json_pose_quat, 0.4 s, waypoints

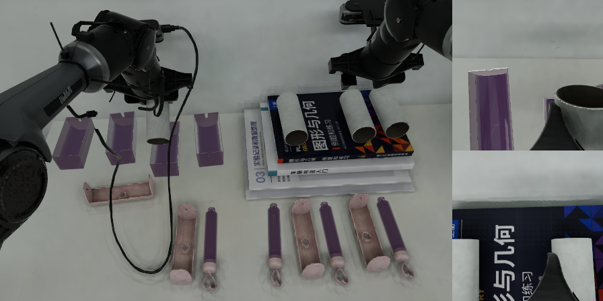R 559 -196 138, 50 2 -87, 2 -100 -1, 50. L 554 171 122, 52 2 -86, 3 -100 -1, 38. Camera 12 29 565, 67 3 -74, -1 -100 -4
{"right": {"position": [0.559, -0.196, 0.138], "rotation": [0.007, -0.966, -0.009, -0.257], "gripper": 0.050}, "left": {"position": [0.554, 0.171, 0.122], "rotation": [0.006, -0.963, -0.012, -0.268], "gripper": 0.038}}

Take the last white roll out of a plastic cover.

{"left": {"position": [0.491, 0.163, 0.139], "rotation": [-0.026, -0.967, -0.079, -0.239], "gripper": 0.032}}
